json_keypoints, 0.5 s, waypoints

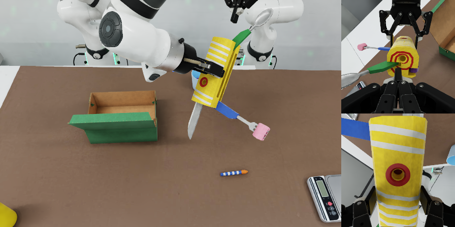R 513 81 355, -32 69 -64, -65 -66 -38, 68. L 404 139 454, 74 -26 -63, -59 -70 -41, 0. Camera 1064 -33 896, -59 -1 -81, -1 100 0
{"right": {"points": [551.8, -2.4, 432.2, 542.1, 109.7, 371.5, 484.2, 51.7, 338.1]}, "left": {"points": [315.9, 170.1, 529.3, 398.4, 132.3, 450.0, 410.2, 146.3, 458.2]}}

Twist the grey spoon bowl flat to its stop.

{"right": {"points": [551.9, -2.3, 432.1, 529.0, 96.6, 363.7, 497.6, 65.1, 345.7]}, "left": {"points": [326.9, 170.2, 518.0, 410.0, 135.2, 438.1, 421.6, 149.3, 446.6]}}
